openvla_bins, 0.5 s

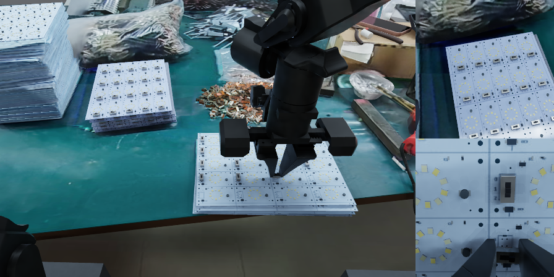R 111 52 442, 0 76 66, 100 -1 1, 11. L -205 -228 404, 2 -1 100, 100 2 -2, 86. Camera 364, 0 -75 -66

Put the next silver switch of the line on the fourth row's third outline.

128 129 129 128 127 128 64 128 128 128 128 128 128 255
